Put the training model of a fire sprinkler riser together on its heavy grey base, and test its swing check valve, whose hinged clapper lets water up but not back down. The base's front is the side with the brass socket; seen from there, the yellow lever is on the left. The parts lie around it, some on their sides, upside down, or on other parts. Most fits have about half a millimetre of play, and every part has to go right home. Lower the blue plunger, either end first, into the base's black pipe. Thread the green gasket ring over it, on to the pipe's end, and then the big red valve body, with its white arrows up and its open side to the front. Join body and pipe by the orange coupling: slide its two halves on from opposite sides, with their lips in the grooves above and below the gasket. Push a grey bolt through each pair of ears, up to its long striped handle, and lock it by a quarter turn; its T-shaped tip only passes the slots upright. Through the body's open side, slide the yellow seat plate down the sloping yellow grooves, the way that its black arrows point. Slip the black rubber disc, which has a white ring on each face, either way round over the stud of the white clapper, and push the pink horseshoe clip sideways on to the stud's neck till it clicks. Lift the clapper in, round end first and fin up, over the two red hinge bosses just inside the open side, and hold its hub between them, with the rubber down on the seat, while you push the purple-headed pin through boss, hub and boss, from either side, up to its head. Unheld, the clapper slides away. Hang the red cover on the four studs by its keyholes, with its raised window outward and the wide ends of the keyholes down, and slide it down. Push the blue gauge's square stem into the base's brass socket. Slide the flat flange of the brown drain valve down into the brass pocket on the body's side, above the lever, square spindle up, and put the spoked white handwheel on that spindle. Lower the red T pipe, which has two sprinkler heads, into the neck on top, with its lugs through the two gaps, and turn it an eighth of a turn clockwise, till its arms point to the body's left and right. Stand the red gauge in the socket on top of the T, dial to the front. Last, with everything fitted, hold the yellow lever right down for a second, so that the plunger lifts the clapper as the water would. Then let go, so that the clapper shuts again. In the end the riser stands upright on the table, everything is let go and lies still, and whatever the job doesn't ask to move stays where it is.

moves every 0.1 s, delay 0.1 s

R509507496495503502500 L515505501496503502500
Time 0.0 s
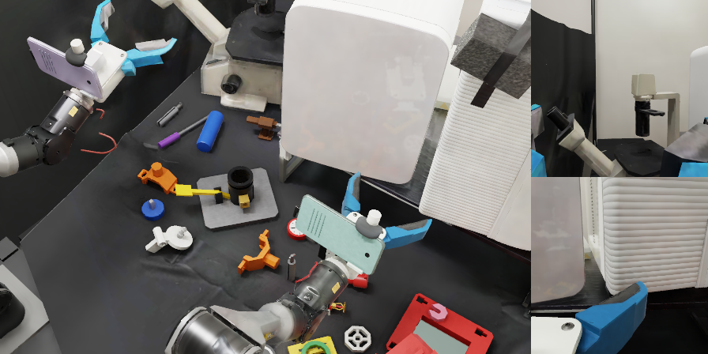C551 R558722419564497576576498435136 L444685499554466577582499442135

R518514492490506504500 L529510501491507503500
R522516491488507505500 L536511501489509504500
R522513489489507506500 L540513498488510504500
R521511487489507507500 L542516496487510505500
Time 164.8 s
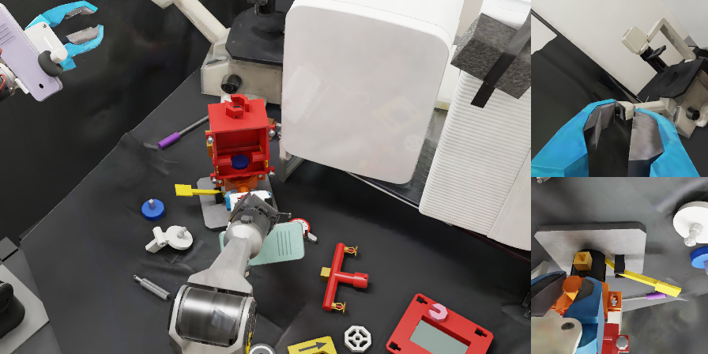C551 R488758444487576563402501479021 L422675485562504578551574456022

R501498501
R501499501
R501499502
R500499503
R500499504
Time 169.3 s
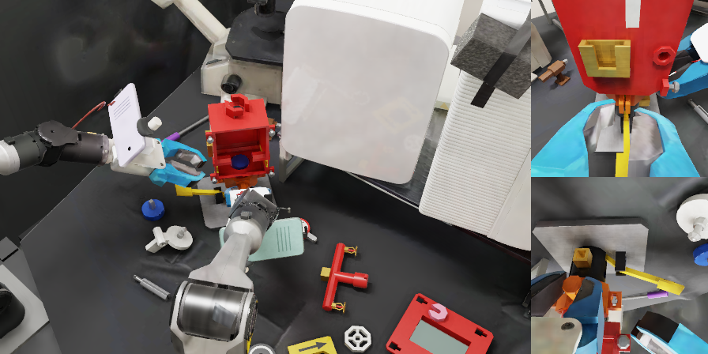C551 R488758446488576563402501480021 L469751455584549522524503403022

L514511497497502499500
L513509498497501499500
L511507499
L510507500
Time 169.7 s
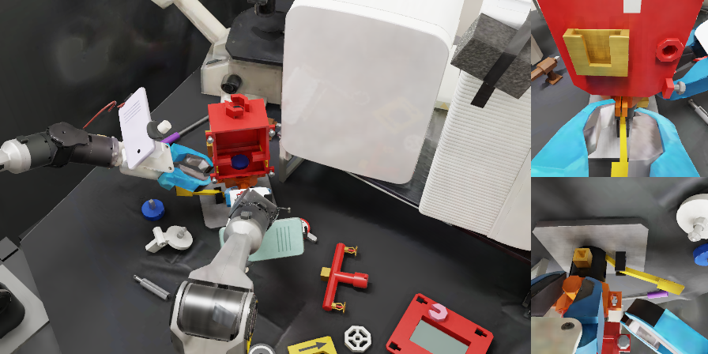C551 R488758446488576563402501480021 L472753455585549521523501403022

L510507499
L510507499
L507506498
L505505498
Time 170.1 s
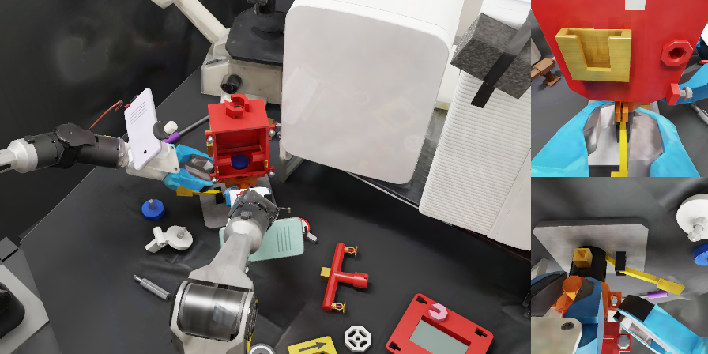C551 R488758446488576563402501480021 L474754456585549521523501403022

L503504498
L503504497
L503504497
L503504497
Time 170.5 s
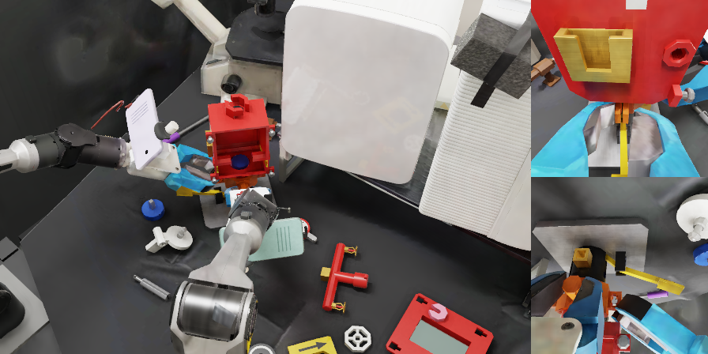C551 R488758446488576563402501480021 L475755456585549521524501403022

L502503497
L501502498
L501501498
hold
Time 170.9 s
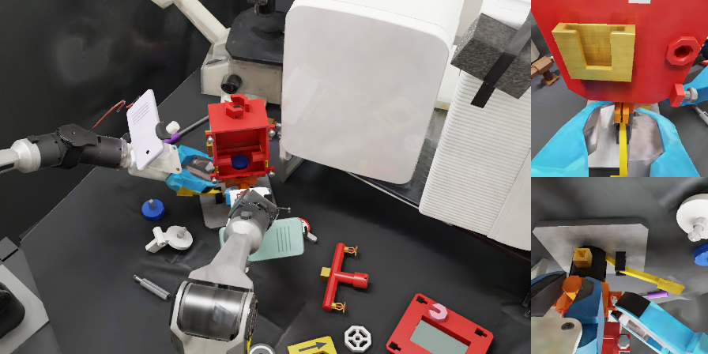C551 R488758446488576563402501480021 L475755456585549521524500403022

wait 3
L503502499
L505503500
L506504501
L507503503
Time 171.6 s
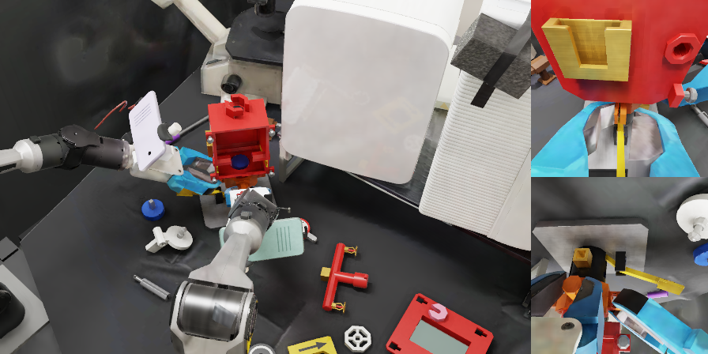C551 R488758446488576563402501480021 L476756455585549520523499403022

L507502504
L507502506
L500500500500500500500
L500500500
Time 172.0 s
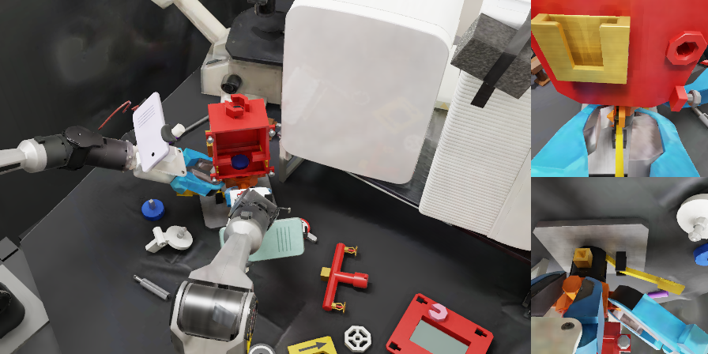C551 R488758446488576563402501480021 L477757455585549519523499403023

L500500500
L499500500
L498499500
L497499499
L496499499
L496499499
L496499499
L495498500500499500500
L493496501501499500500
L494496501
L496496501
L496497501
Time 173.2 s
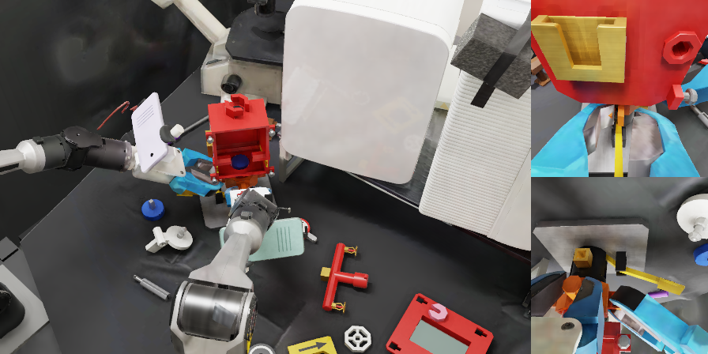C551 R488758446488576563402501480021 L477757455585549519522499403023

L496498501
L496498501
L496498501500499500495
L497498502500499500495
L498499501
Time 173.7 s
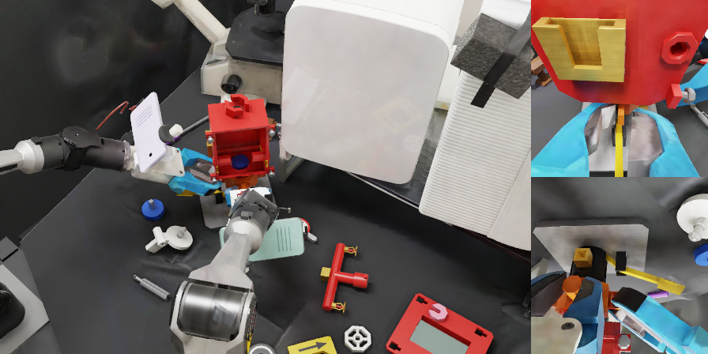C551 R488758446488576563402501480021 L476756455585549520523500403019

hold
hold
hold
L500500501500500500482
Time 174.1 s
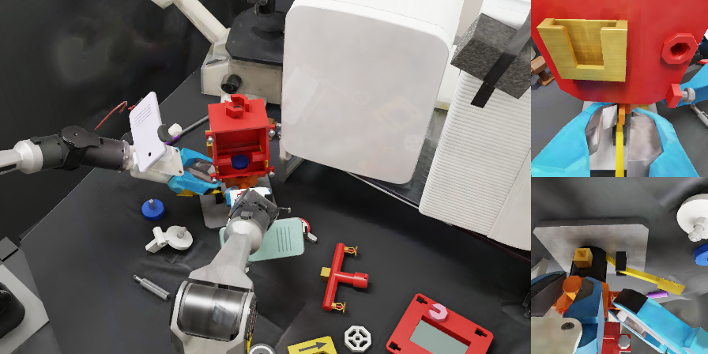C551 R488758446488576563402501480021 L476756455585549520523500403018

L500500501500500500482
L500500500500500500491
L500500500500500500491
L500500500500500500491
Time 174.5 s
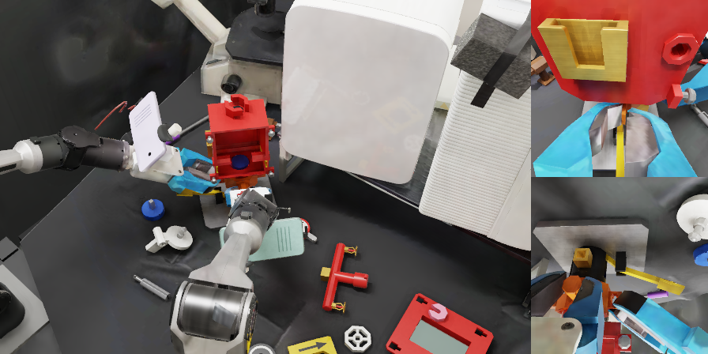C551 R488758446488576563402501480021 L476756455585549520523500403010

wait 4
R500500500500500500520
R500500500500500500520
R500500500500500500515
R500503499
R501504499
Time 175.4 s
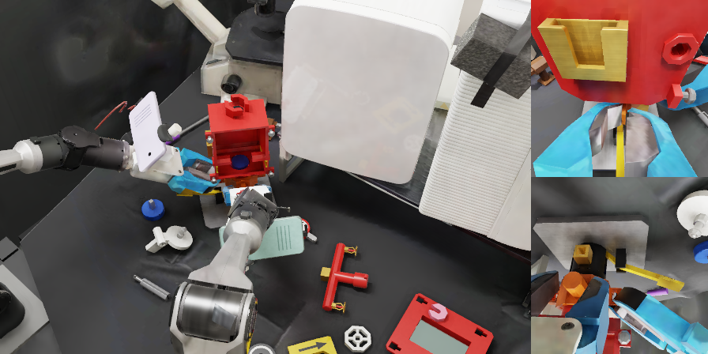C551 R488757447488576564402501479039 L476756455585549520523500403010

R501504499
R501503499
R504504485
R508504472
R508504465497504504500
R509503466494508508500
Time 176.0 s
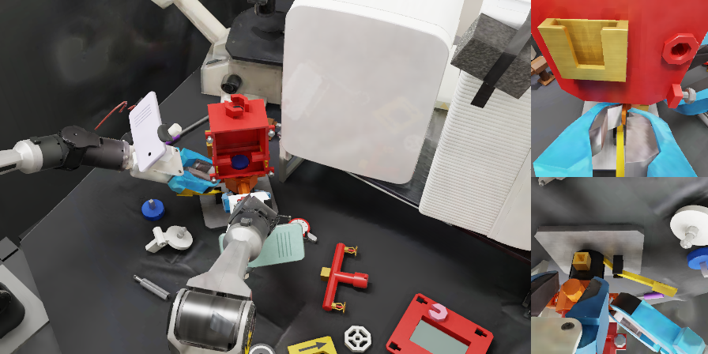C551 R488757440487576563402501479039 L476756455585549520523500403010

R503503470491512513500
R498505471488514516500
R496507471487515517500
R496507472486515516500
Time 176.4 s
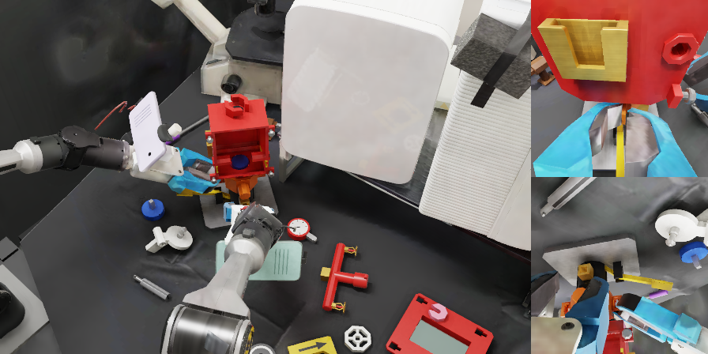C551 R488757432483580558401484494039 L476756455585549520523500403010

R495505475487515516500
R495503478487515516500
R494503479488515516500
R494502479487515516500
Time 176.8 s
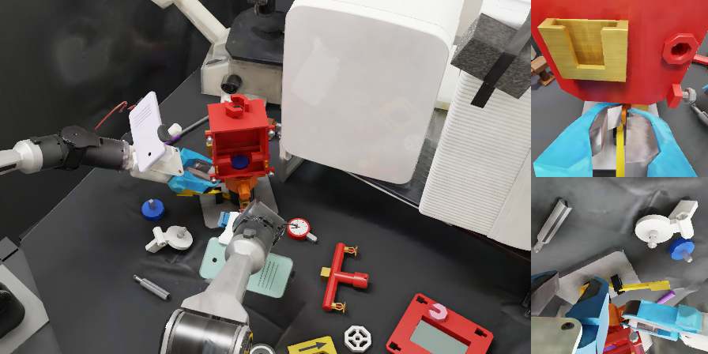C551 R485758425478583551407467514039 L476756455585549520523500403010

R493502479487515516500
R492502479487516516500
R491503479487516516500
R490502480488516517500
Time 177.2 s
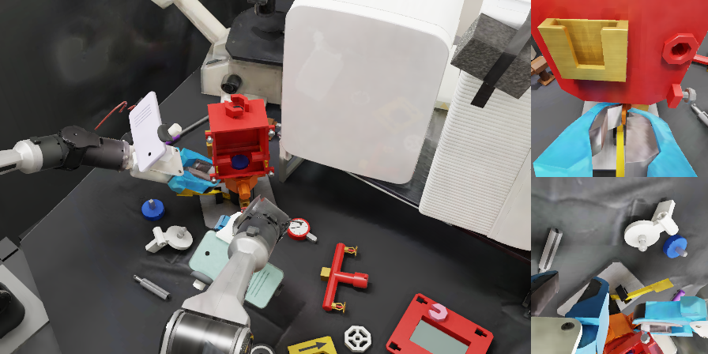C551 R482759419472585544417455534039 L476756455585549520523500403010

R489501481488516518500
R488501482488516518500
R487501481487516518500
R487502481487515518500
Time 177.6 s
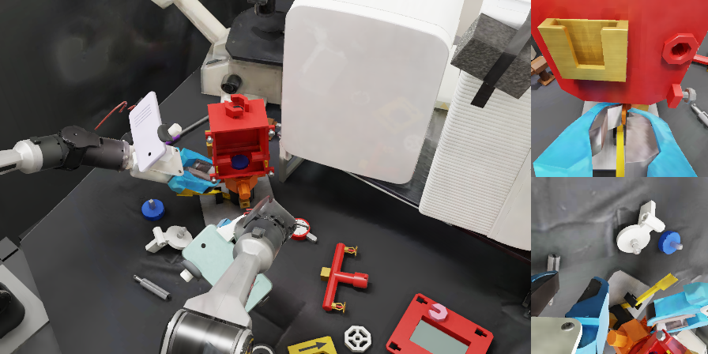C551 R480759415465584540432447550039 L476756455585549520523500403010

R487503481487515518500
R486503481487515518500
R485505480486515518500
R484507478485515518500
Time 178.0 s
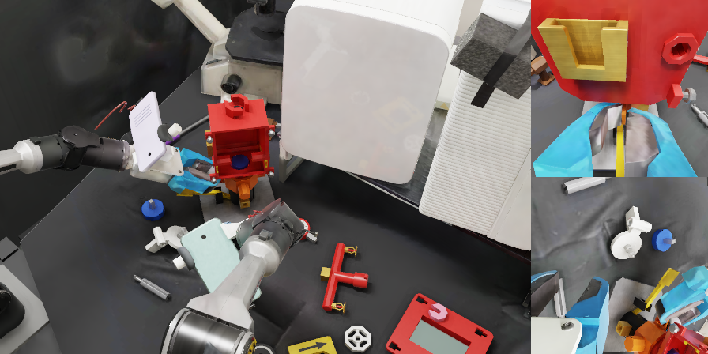C551 R476758411457582538451443566039 L476756455585549520523500403010

R484508478485515518500
R484508479485515519500
R483507479485515519496
R483507480485515519500
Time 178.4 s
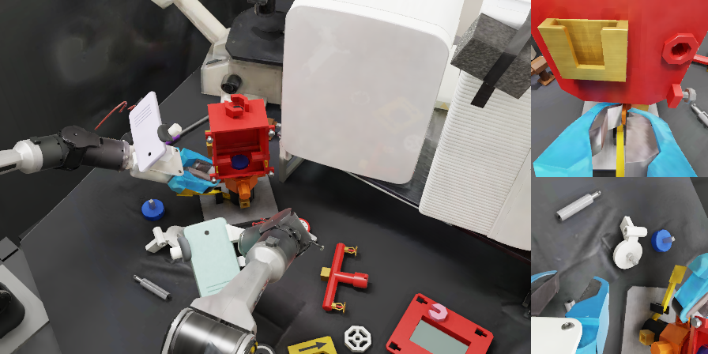C551 R472759405448577537477446581038 L476756455585549520523500403010

R482508480485516519500
R482508480485516519500
R482507480486516519500
R482506481486516519500
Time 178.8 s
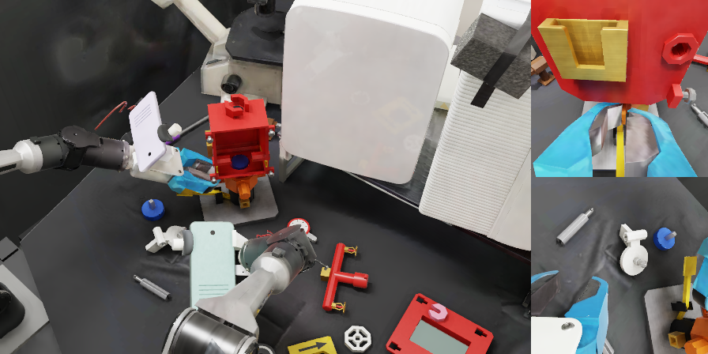C551 R468761401442572537498454589036 L476756455585549520523500403010

R481505482486516519500
R481504484486516519500
R480504485487516519500
R480504485487515520500
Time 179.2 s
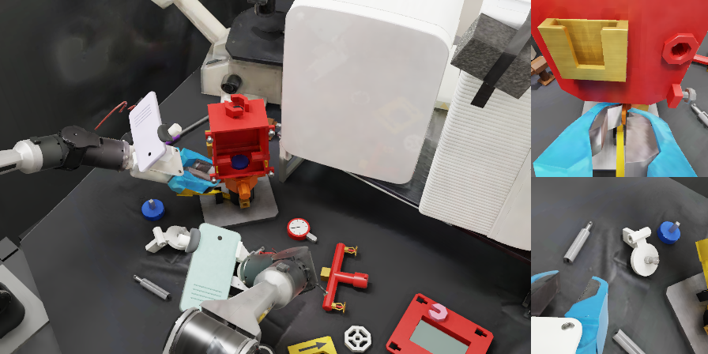C551 R464763397436566539522467592036 L476756455585549520523500403010

R481505487487514520500
R483505490488513518500
R484504491490510516500
R485504492491508513500
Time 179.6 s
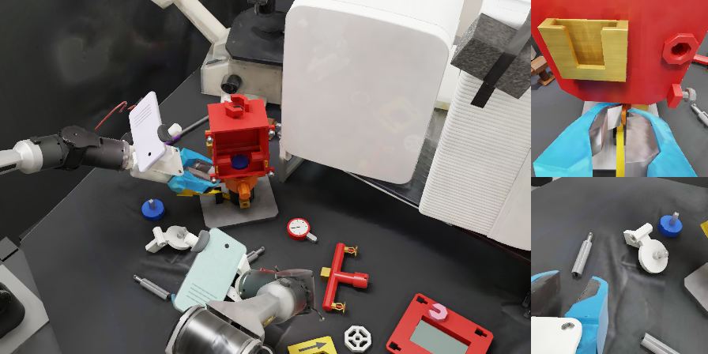C551 R459765395432559544542483589036 L476756455585549520523500403010

R487504494492506512500
R488505495493506511500
R488506496493506511500
R488506496493505511500
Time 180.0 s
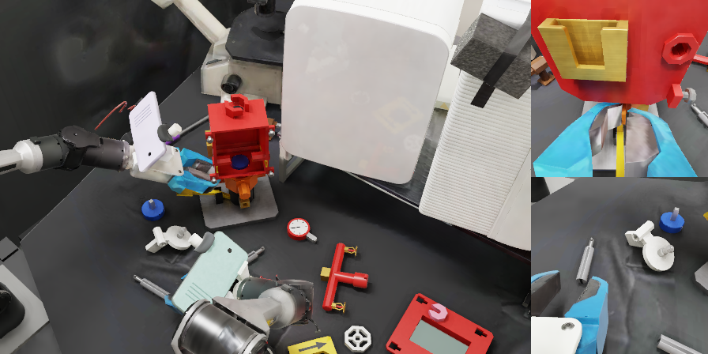C551 R456766394430556545548491587036 L476756455585549520523500403010

R491505497495504509500
R494504497496503506500
R495502496497502504500
R496501496497501504500
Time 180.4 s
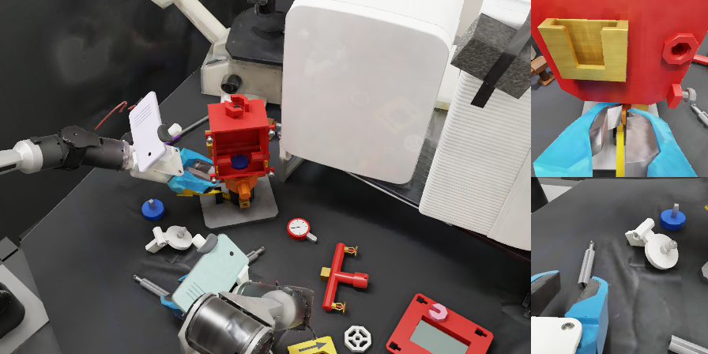C551 R455767394428553546552496586036 L476756455585549520523500403010

R496501496498501503500
R496501496498501503500
R496501497498500503500
R498500498
R498499499
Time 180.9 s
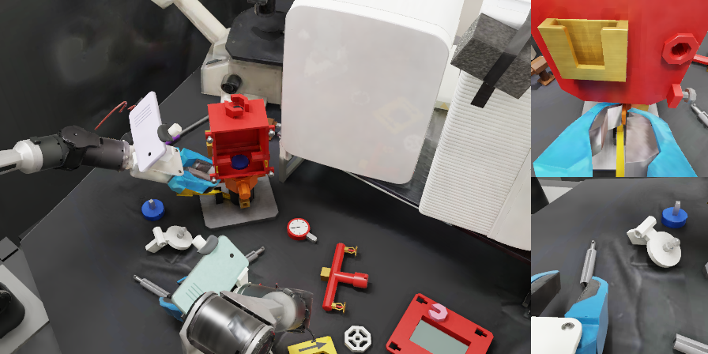C551 R454768394428552545552498585036 L476756455585549520523500403010

R498498499
R498498499
R498498499
hold
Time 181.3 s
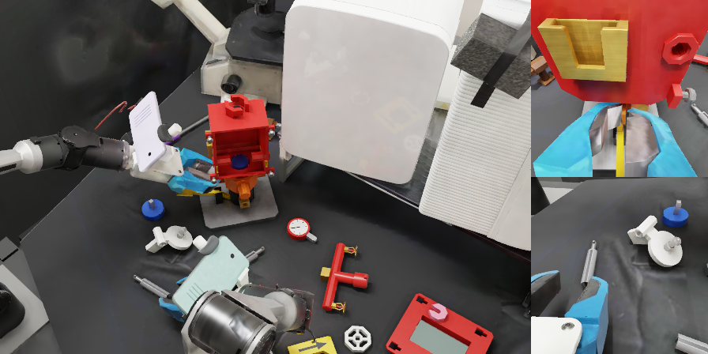C551 R454768393427552545552499585036 L476756455585549520523500403010

hold
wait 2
R496506504
R492511507
R492512508
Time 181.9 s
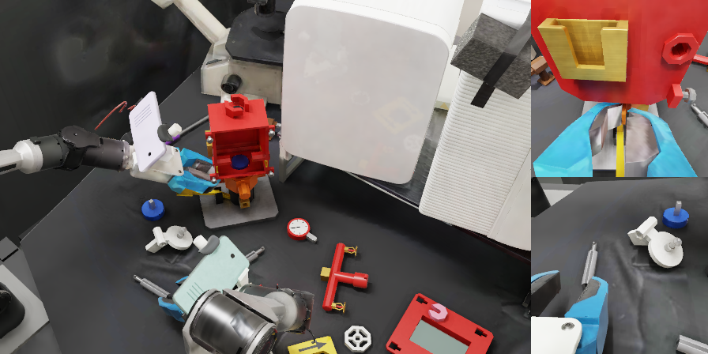C551 R453768394427551545552500585036 L476756455585549520523500403010

R494514507
R495514506
R496513505
R496512504
